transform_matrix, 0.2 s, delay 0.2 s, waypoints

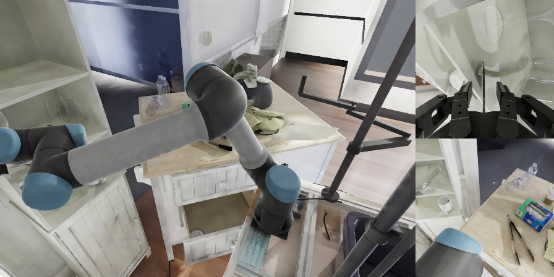R 723 316 870, 60 -45 -67, 53 -41 74, 36. Camera 10 575 1344, 35 -72 -60, -90 -43 0
matrix: 0.602 0.532 0.595 0.723 0.798 -0.406 -0.445 0.316 0.005 0.743 -0.669 0.870; gripper: 0.036

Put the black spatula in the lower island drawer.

matrix: 0.603 0.531 0.596 0.722 0.798 -0.406 -0.445 0.316 0.005 0.744 -0.668 0.870; gripper: 0.000
